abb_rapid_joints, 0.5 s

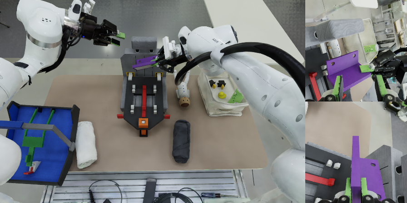R joints 29 3 -6 -106 57 132 -119, 592 -35 312, 20 78 -59, 87 14 48, 13. L joints -13 7 4 -92 -63 114 17, 645 113 399, 20 -85 -48, -22 -52 82, 48. Camera 0 2 897, 55 -3 -83, -2 -100 3
T_ROB_R: MoveAbsJ [29.0,3.0,-5.9,-105.9,56.7,131.8,-118.7], vmax, fine, tool0;
T_ROB_R: g_MoveTo 13.1;
T_ROB_L: MoveAbsJ [-12.8,6.6,4.4,-92.3,-62.6,113.7,17.2], vmax, fine, tool0;
T_ROB_L: g_MoveTo 47.9;

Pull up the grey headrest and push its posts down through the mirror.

T_ROB_R: MoveAbsJ [23.1,13.4,-7.5,-97.0,74.8,117.0,-117.0], vmax, fine, tool0;
T_ROB_R: g_MoveTo 0.0;
T_ROB_L: MoveAbsJ [-10.1,12.4,4.3,-89.0,-69.9,110.3,44.8], vmax, fine, tool0;
T_ROB_L: g_MoveTo 66.0;
